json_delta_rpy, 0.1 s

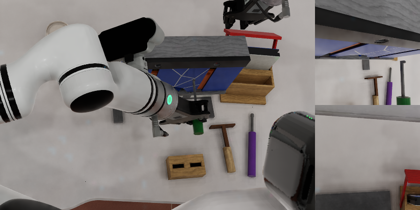R 420 -94 248, 22 -1 -98, -1 -100 1, 22. L 254 -10 195, 14 -60 -78, -3 -79 61, 16. Camera -2 201 860, 38 -20 -90, -8 -98 18

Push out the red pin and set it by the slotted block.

{"right": {"position": {"x": -1.8, "y": 5.6, "z": 3.7}, "rotation": {"roll": 0.1, "pitch": 0.4, "yaw": 0.4}, "grip": 0.35}, "left": {"position": {"x": 1.1, "y": -6.0, "z": 4.2}, "rotation": {"roll": -1.0, "pitch": -0.1, "yaw": 0.5}, "grip": 0.00}}
